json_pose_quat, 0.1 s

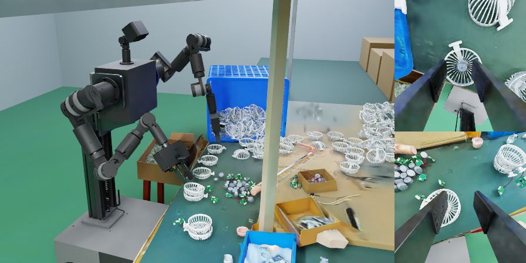R 420 -275 118, 64 -14 -76, -21 -98 0, 37. L 376 295 90, 12 17 -98, 40 -91 -11, 35. Camera 959 -1611 856, -33 88 -34, 94 35 0
{"right": {"position": [0.420, -0.275, 0.118], "rotation": [0.037, 0.933, -0.097, 0.346], "gripper": 0.037}, "left": {"position": [0.376, 0.295, 0.090], "rotation": [0.071, -0.974, -0.201, -0.077], "gripper": 0.035}}

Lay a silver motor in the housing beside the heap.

{"right": {"position": [0.420, -0.275, 0.119]}, "left": {"position": [0.393, 0.290, 0.152], "rotation": [0.082, -0.968, -0.199, -0.128], "gripper": 0.033}}
